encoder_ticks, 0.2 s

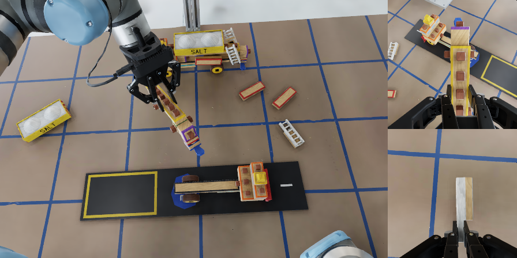R joints 30 -102 152 -149 -93 25, 256 -579 51, 2 -17 -99, -100 -9 -1, 11. L joints -100 -113 -73 -106 72 -218, 510 63 257, -40 -25 -88, -51 86 -1, 32. Camera 197 -27 807, 40 4 -92, -3 -100 -6
2389,882,3773,350,994,2336,11,909,766,1218,845,2868,-433,32

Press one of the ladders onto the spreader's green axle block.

2429,885,3771,327,988,2329,0,909,766,1218,845,2867,-433,0
